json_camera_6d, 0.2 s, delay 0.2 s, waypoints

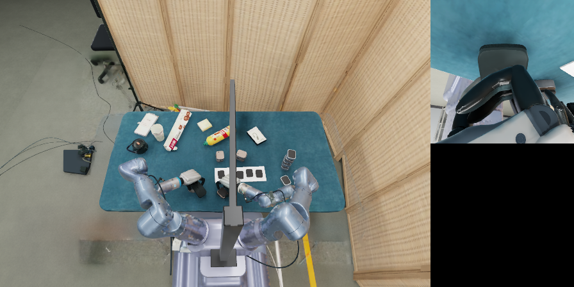R 44 275 1279, -45 79 41, -71 -60 38, 50, tips -24 94 114, -40 136 132, -35 80 77, -48 80 63, -63 77 56. L -101 251 1278, 38 81 44, 77 -54 33, 47, tips 14 94 113, 33 134 133, 34 76 83, 44 79 65, 61 78 58. Camera 1266, -1 -53 -85
{"right": {"position": [0.044, 0.275, 1.279], "rotation": [-0.544, 0.113, -0.831, -0.705, -0.599, 0.380], "gripper": 0.050, "thumb": [-0.024, 0.094, 0.114], "index": [-0.040, 0.136, 0.132], "middle": [-0.035, 0.080, 0.077], "ring": [-0.048, 0.080, 0.063], "little": [-0.063, 0.077, 0.056]}, "left": {"position": [-0.101, 0.251, 1.278], "rotation": [-0.507, -0.219, 0.833, 0.775, -0.539, 0.330], "gripper": 0.047, "thumb": [0.014, 0.094, 0.113], "index": [0.033, 0.134, 0.133], "middle": [0.034, 0.076, 0.083], "ring": [0.044, 0.079, 0.065], "little": [0.061, 0.078, 0.058]}}

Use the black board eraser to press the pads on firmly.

{"right": {"position": [0.044, 0.275, 1.278], "rotation": [-0.547, 0.105, -0.831, -0.698, -0.606, 0.383], "gripper": 0.033, "thumb": [-0.024, 0.094, 0.114], "index": [-0.040, 0.136, 0.132], "middle": [-0.035, 0.080, 0.077], "ring": [-0.048, 0.080, 0.063], "little": [-0.063, 0.077, 0.056]}, "left": {"position": [-0.100, 0.251, 1.278], "rotation": [-0.518, -0.214, 0.828, 0.767, -0.545, 0.339], "gripper": 0.028, "thumb": [0.014, 0.094, 0.114], "index": [0.033, 0.134, 0.133], "middle": [0.034, 0.076, 0.083], "ring": [0.044, 0.079, 0.065], "little": [0.061, 0.078, 0.058]}}
